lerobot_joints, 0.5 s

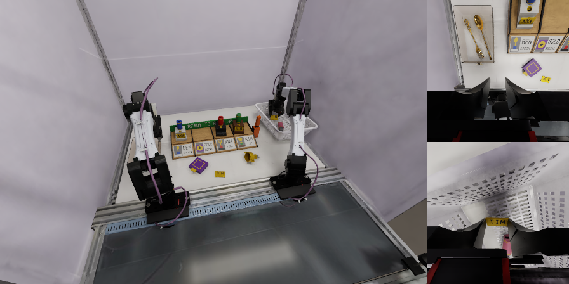R joints -17 136 115 -39 0 -1, 527 -464 42, 47 -14 -87, -27 -96 1, 53. L joints 9 55 66 -66 6 7, 209 327 227, 58 0 -81, 1 -100 0, 38. Camera -432 176 756, 72 -14 -68, -19 -98 0
{"right_j1.pos": -16.8, "right_j2.pos": 136.3, "right_j3.pos": 114.8, "right_j4.pos": -39.0, "right_j5.pos": -0.1, "right_j6.pos": -1.4, "right_grip.pos": 60, "left_j1.pos": 9.2, "left_j2.pos": 55.2, "left_j3.pos": 66.1, "left_j4.pos": -65.7, "left_j5.pos": 5.8, "left_j6.pos": 7.2, "left_grip.pos": 42}

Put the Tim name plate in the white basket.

{"right_j1.pos": -16.7, "right_j2.pos": 136.8, "right_j3.pos": 113.9, "right_j4.pos": -38.0, "right_j5.pos": -1.1, "right_j6.pos": -1.3, "right_grip.pos": 14, "left_j1.pos": 9.2, "left_j2.pos": 55.2, "left_j3.pos": 66.1, "left_j4.pos": -65.7, "left_j5.pos": 5.8, "left_j6.pos": 7.2, "left_grip.pos": 43}
